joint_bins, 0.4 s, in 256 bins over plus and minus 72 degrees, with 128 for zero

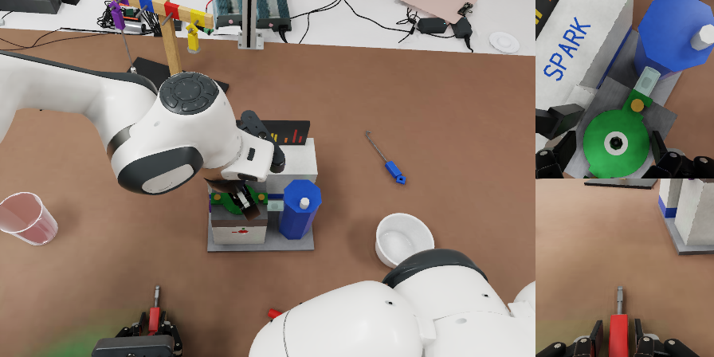R joints 71 60 30 -80 -85 103 134, 144 183 18, 79 5 -62, 5 -100 -1, 38. L joints -30 17 -26 -121 12 148 -3, 358 17 159, 12 -19 -98, -86 -52 0, 80. Camera 12 5 848, 49 -5 -87, 1 -100 7

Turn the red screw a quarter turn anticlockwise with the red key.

128 128 128 128 128 128 128 108 128 128 128 128 128 128 128 233
